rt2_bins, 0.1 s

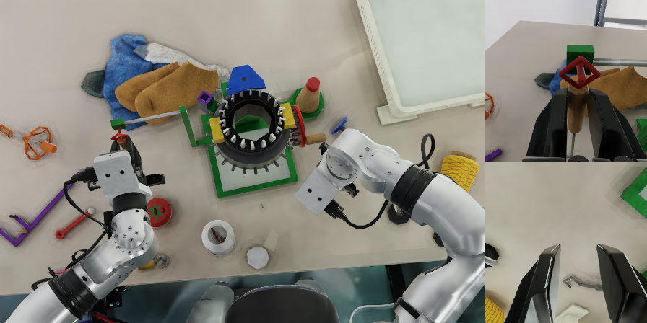R 282 -122 83, -1 1 -100, 69 72 0, 28. L 331 220 176, 95 18 -26, 19 -98 1, 14. Camera 90 39 927, 26 -1 -96, -4 -100 0

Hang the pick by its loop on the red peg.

0 128 128 128 128 128 128 165 129 128 127 128 128 128 255
